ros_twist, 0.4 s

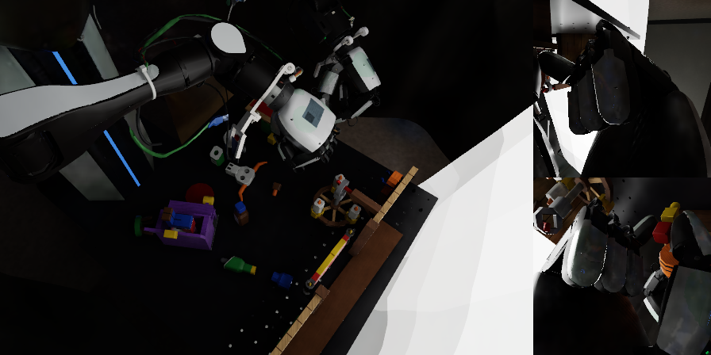R 454 119 82, -1 40 -92, -100 -4 0, 14, tips 38 92 68, 39 52 72, 24 75 5, 40 72 -8, 55 71 -20. L 455 236 59, 6 -93 -36, 96 15 -24, 0, tips 19 -84 76, 18 -58 77, 14 -73 18, 31 -74 7, 48 -74 -3. Camera 628 -214 665, -28 38 -88, 80 59 0

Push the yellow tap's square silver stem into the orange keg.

right_twist: {linear: {x: 0.000, y: 0.015, z: 0.001}, angular: {x: 0.01, y: -0.01, z: 0.00}}
right_gripper: {position: 0.000}
right_thumb: {thumb_x: 0.000, thumb_y: 0.000, thumb_z: 0.000}
right_index: {index_x: 0.000, index_y: 0.000, index_z: 0.000}
right_middle: {middle_x: 0.000, middle_y: 0.000, middle_z: 0.000}
right_ring: {ring_x: 0.000, ring_y: 0.000, ring_z: 0.000}
right_little: {little_x: 0.000, little_y: 0.000, little_z: 0.000}
left_twist: {linear: {x: 0.000, y: 0.000, z: 0.000}, angular: {x: 0.00, y: 0.00, z: 0.00}}
left_gripper: {position: 0.000}
left_thumb: {thumb_x: 0.000, thumb_y: 0.000, thumb_z: 0.000}
left_index: {index_x: 0.000, index_y: 0.000, index_z: 0.000}
left_middle: {middle_x: 0.000, middle_y: 0.000, middle_z: 0.000}
left_ring: {ring_x: 0.000, ring_y: 0.000, ring_z: 0.000}
left_little: {little_x: 0.000, little_y: 0.000, little_z: 0.000}
